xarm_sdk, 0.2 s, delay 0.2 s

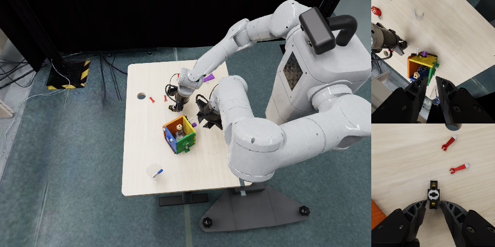R 408 -238 26, 25 -8 -97, -28 -96 1, 34. L 322 -17 215, 29 -9 -95, -60 75 -26, 16. Camera 428 470 1071, -4 -50 -86, -100 9 0
right.set_servo_cartesian([407.6, -238.0, 26.0, 179.7, -15.0, -16.2])
right.set_gripper_position(364)
left.set_servo_cartesian([322.1, -17.3, 214.7, -164.7, 9.5, -138.8])
left.set_gripper_position(177)

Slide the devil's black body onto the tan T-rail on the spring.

right.set_servo_cartesian([408.9, -237.1, 20.2, 179.7, -15.0, -16.2])
right.set_gripper_position(0)
left.set_servo_cartesian([322.3, -17.3, 214.9, -164.7, 9.6, -138.8])
left.set_gripper_position(173)
